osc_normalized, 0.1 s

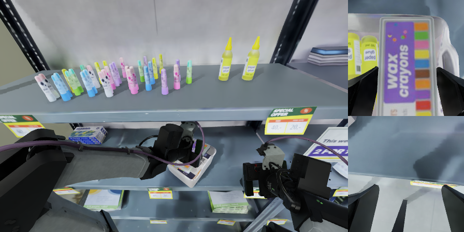R 198 -251 80, 80 12 -59, 14 -99 -1, 87. L 294 -33 110, 68 -59 -43, -60 -79 14, 74. Camera -84 10 557, 82 7 -57, 6 -100 -3

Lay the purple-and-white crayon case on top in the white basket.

[0.003, -0.019, 0.001, -0.001, -0.002, -0.011, -1.00, 0.000, 0.000, 0.000, -0.003, 0.000, 0.003, -0.40]
